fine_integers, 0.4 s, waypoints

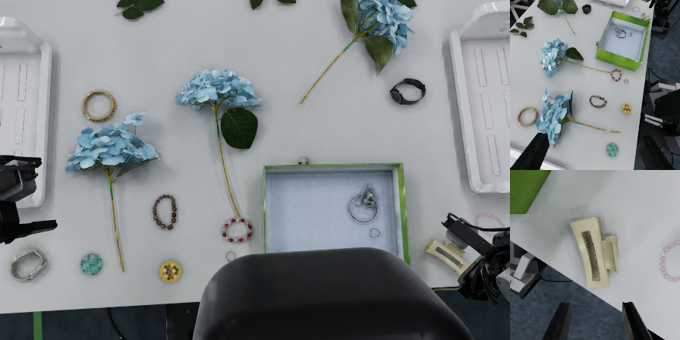R 126 -403 72, 0 0 -100, 65 -76 0, 50. L 284 320 324, 14 -68 -72, -96 -27 7, 88. Camera 166 13 1055, 18 -1 -98, -6 -100 0
12606,-40331,7155,-29451,-10838,3,4979,28374,32011,32418,20346,-14903,7538,8760

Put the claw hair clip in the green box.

13560,-39634,1570,-29442,-10810,18,4920,28374,32011,32418,20346,-14903,7538,8760
